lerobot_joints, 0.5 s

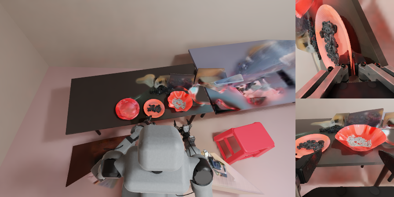R joints -103 76 34 127 13 -11 -5, 413 -206 143, 95 15 -29, 16 -99 -1, 100. L joints 61 -66 7 -108 71 20 40, 491 34 21, 76 -26 -60, -57 19 -80, 5. Camera -119 34 1328, 52 2 -85, 4 -100 0
{"right_j1.pos": -102.6, "right_j2.pos": 76.3, "right_j3.pos": 34.5, "right_j4.pos": 127.4, "right_j5.pos": 12.6, "right_j6.pos": -10.8, "right_j7.pos": -4.7, "right_grip.pos": 100, "left_j1.pos": 60.9, "left_j2.pos": -66.4, "left_j3.pos": 7.4, "left_j4.pos": -108.1, "left_j5.pos": 71.0, "left_j6.pos": 19.8, "left_j7.pos": 40.3, "left_grip.pos": 5}

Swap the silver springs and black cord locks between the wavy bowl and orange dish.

{"right_j1.pos": -102.6, "right_j2.pos": 76.3, "right_j3.pos": 34.5, "right_j4.pos": 127.4, "right_j5.pos": 12.6, "right_j6.pos": -10.8, "right_j7.pos": -4.7, "right_grip.pos": 100, "left_j1.pos": 60.8, "left_j2.pos": -65.7, "left_j3.pos": 6.5, "left_j4.pos": -111.4, "left_j5.pos": 70.7, "left_j6.pos": 21.2, "left_j7.pos": 43.3, "left_grip.pos": 0}
